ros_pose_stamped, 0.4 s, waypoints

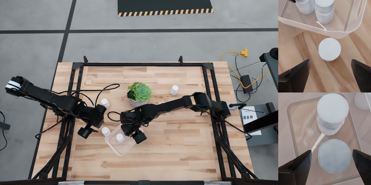R -118 82 67, -23 40 -89, 86 51 1, 52. L -97 242 107, -23 -40 -89, -87 49 1, 53. Camera -324 28 1060, 41 0 -91, 0 -100 0
right_pose: {position: {x: -0.1176, y: 0.0824, z: 0.0670}, orientation: {x: -0.478, y: -0.846, z: -0.119, w: 0.204}}
right_gripper: {position: 0.0518}
left_pose: {position: {x: -0.0972, y: 0.2423, z: 0.1071}, orientation: {x: 0.491, y: -0.838, z: 0.115, w: 0.206}}
left_gripper: {position: 0.0529}

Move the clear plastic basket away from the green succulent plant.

right_pose: {position: {x: -0.1176, y: 0.0824, z: 0.0710}, orientation: {x: -0.477, y: -0.845, z: -0.123, w: 0.206}}
right_gripper: {position: 0.0538}
left_pose: {position: {x: -0.0970, y: 0.2417, z: 0.1064}, orientation: {x: 0.488, y: -0.840, z: 0.115, w: 0.208}}
left_gripper: {position: 0.0540}
